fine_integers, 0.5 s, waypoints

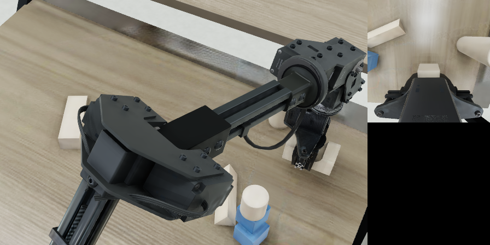R 426 -103 47, -1 0 -100, 99 11 -1, 30. Camera 33 -166 573, 52 33 -79, 53 -85 0
42560,-10308,4719,-20928,-23307,30,2969

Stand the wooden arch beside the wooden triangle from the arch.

41645,-8691,7400,-23149,-21398,-192,1448
